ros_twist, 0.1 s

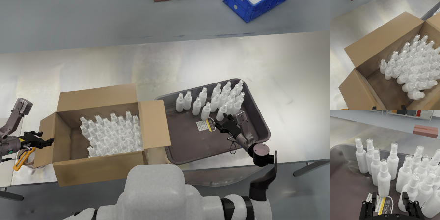R 407 -304 145, 83 39 -40, 43 -90 2, 49. L 315 418 327, 45 -29 -85, -54 -84 0, 49. Camera -39 -18 1206, 44 -3 -90, -8 -100 -1

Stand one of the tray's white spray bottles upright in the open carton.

right_twist: {linear: {x: 0.084, y: 0.066, z: -0.098}, angular: {x: 0.02, y: 0.06, z: -0.62}}
right_gripper: {position: 0.049}
left_twist: {linear: {x: -0.002, y: -0.042, z: 0.002}, angular: {x: -0.08, y: 0.00, z: -0.04}}
left_gripper: {position: 0.048}
